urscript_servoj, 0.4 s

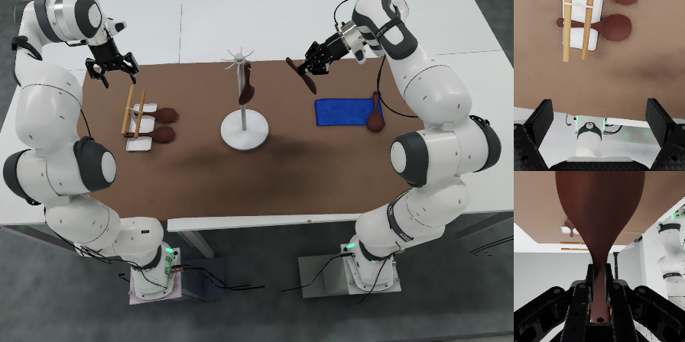R joints 3 -1 1 -107 53 97 77, 523 -165 342, -11 79 -61, -99 -13 2, 14. L joints -3 -3 -1 -92 -1 79 -6, 487 443 345, -20 -2 -98, 15 -99 -1, 88. Camera -240 -7 1156, 43 1 -90, -3 -100 -2
servoj([0.0444, -0.0237, 0.0209, -1.8594, 0.9314, 1.6947, 1.3362]) # right
rq_move(213) # right
servoj([-0.0468, -0.0531, -0.0117, -1.6134, -0.0130, 1.3772, -0.1057]) # left
rq_move(0) # left

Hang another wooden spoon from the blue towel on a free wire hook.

servoj([0.1127, -0.2240, 0.0873, -2.1810, 1.3292, 2.0063, 1.3236]) # right
rq_move(254) # right
